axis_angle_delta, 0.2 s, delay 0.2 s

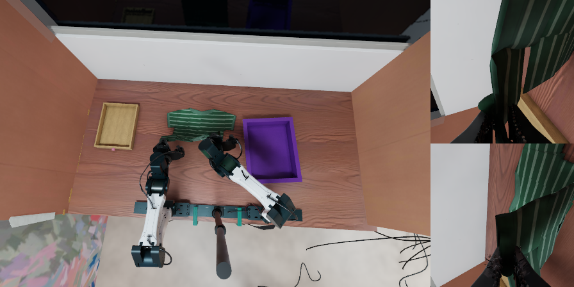R 357 41 241, 78 13 -61, -59 -12 -80, 11. L 321 278 229, 90 14 -42, -42 -7 -91, 12. Camera 73 19 1164, 26 1 -97, 4 -100 0

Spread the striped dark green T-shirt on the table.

right position: -0.4 -0.1 0.4; rotation: 0.81 -0.39 0.44 0.4; gripper: 0.0
left position: -0.3 0.2 -0.5; rotation: -0.68 0.39 0.62 0.6; gripper: 0.0
